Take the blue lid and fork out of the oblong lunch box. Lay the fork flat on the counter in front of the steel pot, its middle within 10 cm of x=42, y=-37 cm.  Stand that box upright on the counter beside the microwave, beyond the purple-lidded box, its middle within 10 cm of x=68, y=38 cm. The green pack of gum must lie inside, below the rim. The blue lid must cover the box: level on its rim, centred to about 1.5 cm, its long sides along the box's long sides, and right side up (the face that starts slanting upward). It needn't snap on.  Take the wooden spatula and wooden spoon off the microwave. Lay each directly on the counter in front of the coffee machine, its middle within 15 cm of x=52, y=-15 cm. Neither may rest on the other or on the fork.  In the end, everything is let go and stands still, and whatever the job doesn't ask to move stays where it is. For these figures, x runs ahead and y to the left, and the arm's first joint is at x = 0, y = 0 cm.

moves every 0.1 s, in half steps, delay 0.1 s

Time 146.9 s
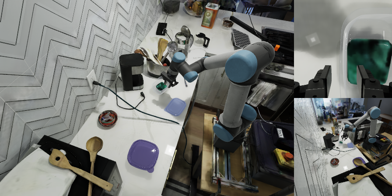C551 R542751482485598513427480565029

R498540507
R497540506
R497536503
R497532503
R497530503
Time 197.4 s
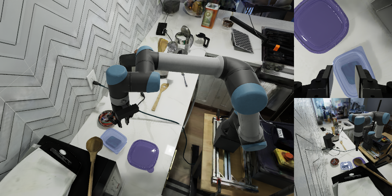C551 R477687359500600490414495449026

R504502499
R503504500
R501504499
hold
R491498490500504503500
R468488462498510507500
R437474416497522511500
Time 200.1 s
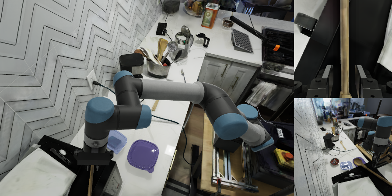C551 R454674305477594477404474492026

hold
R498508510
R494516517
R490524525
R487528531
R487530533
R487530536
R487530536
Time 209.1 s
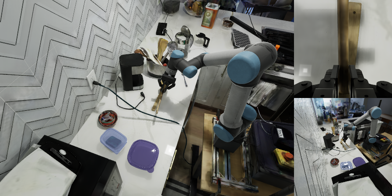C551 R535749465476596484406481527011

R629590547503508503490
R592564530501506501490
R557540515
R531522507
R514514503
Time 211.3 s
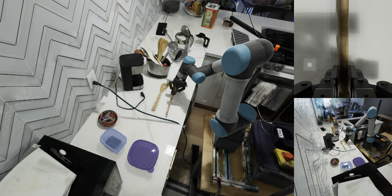C551 R554765473474595486407479531011

R502524496500500500514
R502518496500500500512
R503512497500500500512
R503508497499500499512
R503506497499500499511
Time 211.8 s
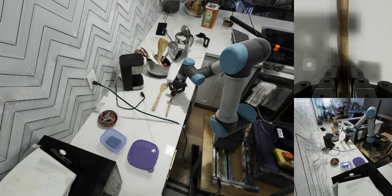C551 R554767473474595486407479531018

R503504497
R502502496
hold
hold
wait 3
R503488503
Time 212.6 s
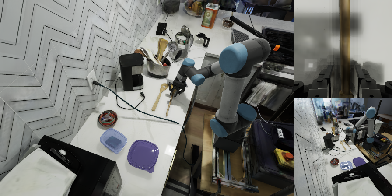C551 R554768473474596485407480531023

R507476505
R510464508
R511456509
R512452513
R509458513
R508456512501500501540
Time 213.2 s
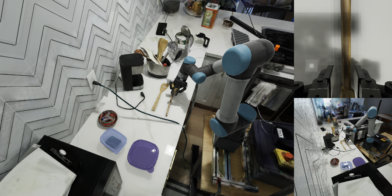C551 R555764472475596485407480531023

R504454510501500501540
R502456509501500501540
R500466508501500501540
R500476508501500501540
R500484508503500500540
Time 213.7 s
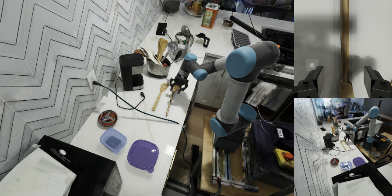C551 R556758473475596485407480531051

R500490508503500500527
R500492508503500500522
R500494508501500501518
R498494507501500501507
R500496506
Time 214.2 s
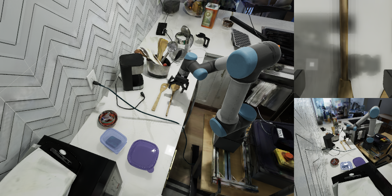C551 R556757473475596485407480531085

R500498503
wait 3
R502482496
R511436485
R521380467
R535330446
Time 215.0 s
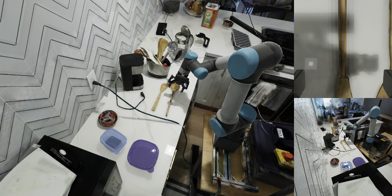C551 R556754473474596486407479531084

R541312430
R540334431
R531382445
R520428463
R511462479
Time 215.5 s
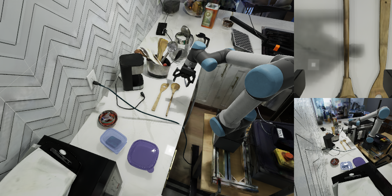C551 R561730465474596486407479531084

R506482489
R503492494
hold
hold
hold
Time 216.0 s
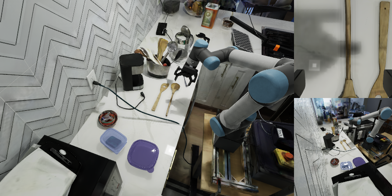C551 R563726463474596486407479531084

R500504503
R500504503
R500504503
hold
hold
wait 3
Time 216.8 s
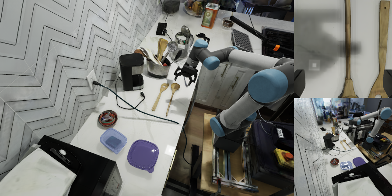C551 R563727463474596486407479531084

hold
hold
hold
hold
hold
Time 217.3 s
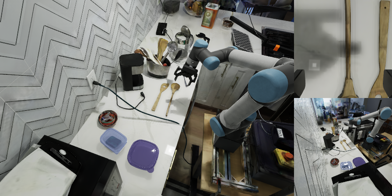C551 R563727463474596486407479531084

hold
hold
hold
hold
hold
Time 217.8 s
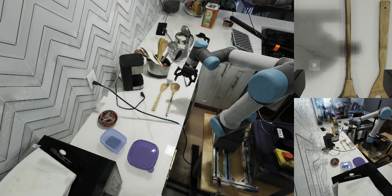C551 R563727463474596486407479531084

done
